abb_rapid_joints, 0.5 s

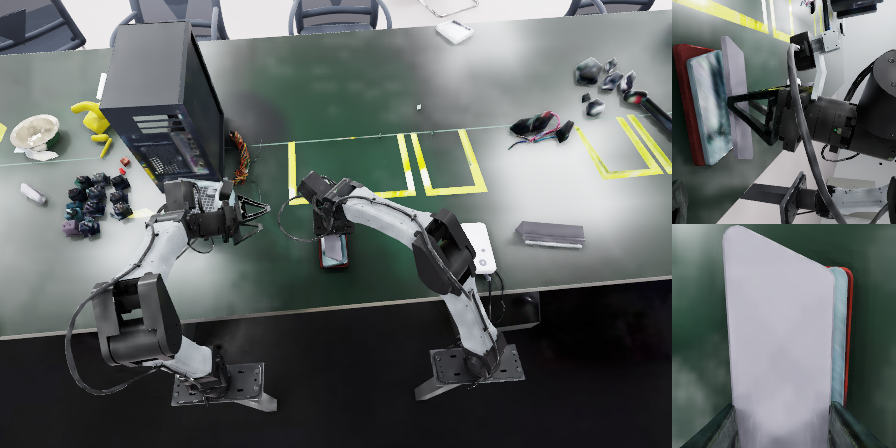R joints 45 127 106 -55 8 43, 366 17 76, 28 7 -96, 1 -100 -7, 44. L joints 6 90 59 -32 68 -19, 338 187 196, 26 -91 -33, -8 -36 93, 98. Camera -127 23 946, 50 -2 -86, -7 -100 -2
T_ROB_R: MoveAbsJ [44.7,126.9,106.4,-55.0,8.3,43.3], vmax, fine, tool0;
T_ROB_R: g_MoveTo 43.8;
T_ROB_L: MoveAbsJ [5.9,90.0,59.2,-31.7,68.4,-19.1], vmax, fine, tool0;
T_ROB_L: g_MoveTo 97.6;

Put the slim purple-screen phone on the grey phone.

T_ROB_R: MoveAbsJ [45.5,132.4,108.2,-55.9,10.7,44.9], vmax, fine, tool0;
T_ROB_R: g_MoveTo 0.0;
T_ROB_L: g_MoveTo 97.9;
